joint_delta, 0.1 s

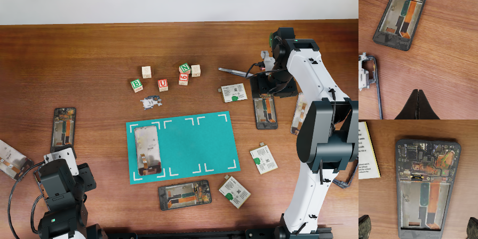R joints -2 126 103 -66 0 -3, 426 -258 66, -1 -1 -100, 3 -100 1, 86. L joints 16 35 16 -29 -2 -1, 206 316 90, 62 22 -76, 32 -95 -1, 0. Camera 37 46 907, 35 -3 -94, -3 -100 1

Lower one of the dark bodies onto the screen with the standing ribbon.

R491514505508495509501 L499501499501499499500
